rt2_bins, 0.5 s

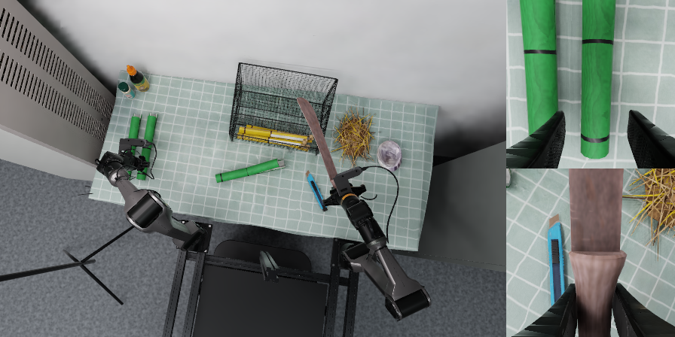R 219 -206 163, 43 7 -90, 45 -88 14, 26. L 247 542 84, 23 -1 -97, 0 -100 1, 47. Camera 40 73 1308, 19 2 -98, 11 -99 0

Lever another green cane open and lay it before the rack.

0 128 128 128 128 128 128 255 115 126 92 126 140 125 132
